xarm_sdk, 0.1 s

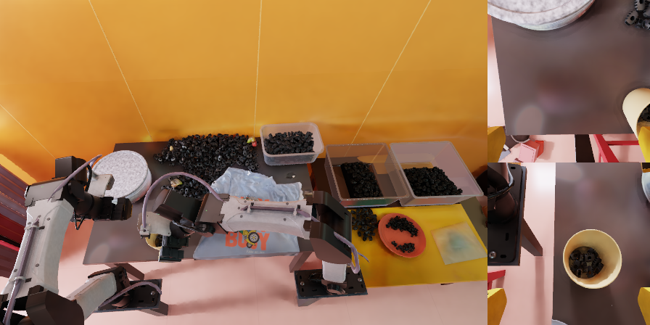R 122 167 170, 6 64 -77, 100 0 8, 93. L 201 341 162, 24 -1 -97, -1 -100 1, 94. Camera -133 -35 885, 56 -4 -83, -6 -100 0
right.set_servo_cartesian([121.7, 166.9, 169.9, 174.1, -39.3, 94.0])
right.set_gripper_position(845)
left.set_servo_cartesian([201.2, 341.4, 162.1, 179.5, -13.8, -0.4])
left.set_gripper_position(846)

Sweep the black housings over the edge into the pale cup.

finish()
